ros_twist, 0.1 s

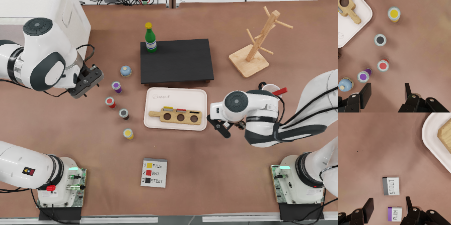R 230 -252 64, 18 -19 -97, 74 68 0, 58. L 300 346 261, 1 1 -100, -70 71 0, 58. Camera -96 26 1037, 35 1 -94, -1 -100 -2

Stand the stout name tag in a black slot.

right_twist: {linear: {x: 0.002, y: 0.003, z: 0.003}, angular: {x: 0.00, y: 0.00, z: 0.00}}
right_gripper: {position: 0.058}
left_twist: {linear: {x: 0.000, y: 0.000, z: 0.000}, angular: {x: 0.00, y: 0.00, z: 0.00}}
left_gripper: {position: 0.058}
